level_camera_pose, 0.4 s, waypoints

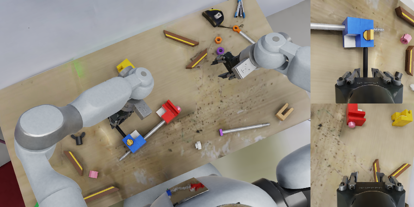R 224 1100 372, -36 92 13, -57 -33 75, 49. L -151 1196 180, -31 90 -30, -69 -43 -58, 30. Camera 1239, 0 98 22, 100 0 0
R556775343464592513443467575049 L462799295469590470431457442030

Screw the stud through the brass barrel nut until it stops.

R556775343464592513443467575050 L463799294464586465433450445030
